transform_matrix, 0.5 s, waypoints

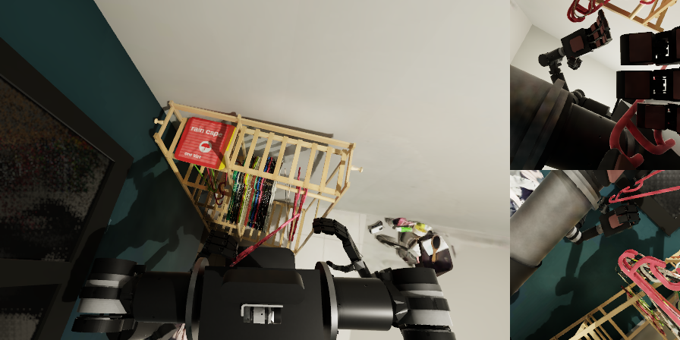R 157 -290 153, -27 69 67, 82 54 -22, 111, tips -35 86 166, 50 204 222, 46 231 198, 45 250 166. L 101 131 242, -64 -36 68, -68 67 -29, 28, tips -23 -99 156, -26 -147 162, -41 -142 118, -39 -160 92. Camera 74 8 1368, 37 2 -93, 3 -100 -1
right matrix: 0.509 0.816 -0.275 0.157 -0.484 0.536 0.692 -0.290 0.711 -0.219 0.668 0.153; gripper: 0.111; thumb: -0.035 0.086 0.166; index: 0.050 0.204 0.222; middle: 0.046 0.231 0.198; ring: 0.045 0.250 0.166
left matrix: 0.356 -0.681 -0.640 0.101 0.645 0.675 -0.358 0.131 0.676 -0.286 0.679 0.242; gripper: 0.028; thumb: -0.023 -0.099 0.156; index: -0.026 -0.147 0.162; middle: -0.041 -0.142 0.118; ring: -0.039 -0.160 0.092

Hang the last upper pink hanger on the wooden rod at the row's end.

right matrix: 0.612 0.638 -0.468 0.149 -0.319 0.740 0.592 -0.298 0.724 -0.213 0.656 0.176; index: 0.051 0.204 0.222; middle: 0.047 0.232 0.198; ring: 0.046 0.251 0.166
left matrix: 0.467 -0.446 -0.763 0.129 0.454 0.862 -0.225 0.084 0.758 -0.242 0.605 0.268; gripper: 0.027; thumb: -0.022 -0.098 0.157; index: -0.027 -0.148 0.162; ring: -0.040 -0.160 0.092
